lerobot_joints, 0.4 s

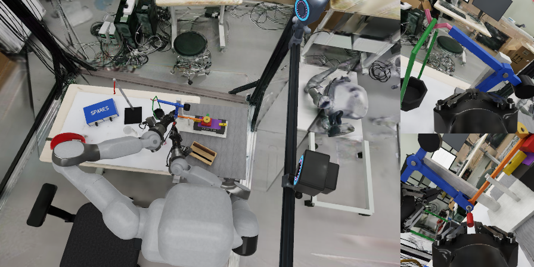R joints -35 84 -40 88 74 34 44, 548 172 119, 93 28 -24, -3 -58 -82, 14. L joints -38 -35 98 -112 -133 -27 -25, 614 168 202, 85 -23 -47, 4 -86 51, 0. Camera 62 -32 1294, 36 2 -93, 10 -99 1
{"right_j1.pos": -35.2, "right_j2.pos": 83.7, "right_j3.pos": -40.5, "right_j4.pos": 88.3, "right_j5.pos": 74.1, "right_j6.pos": 34.5, "right_j7.pos": 44.2, "right_grip.pos": 16, "left_j1.pos": -37.8, "left_j2.pos": -34.7, "left_j3.pos": 97.6, "left_j4.pos": -112.0, "left_j5.pos": -132.7, "left_j6.pos": -26.8, "left_j7.pos": -25.1, "left_grip.pos": 0}

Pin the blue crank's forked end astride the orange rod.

{"right_j1.pos": -35.0, "right_j2.pos": 85.0, "right_j3.pos": -37.0, "right_j4.pos": 85.5, "right_j5.pos": 75.2, "right_j6.pos": 31.7, "right_j7.pos": 41.4, "right_grip.pos": 0, "left_j1.pos": -37.8, "left_j2.pos": -34.7, "left_j3.pos": 97.6, "left_j4.pos": -112.0, "left_j5.pos": -132.7, "left_j6.pos": -26.9, "left_j7.pos": -25.2, "left_grip.pos": 0}
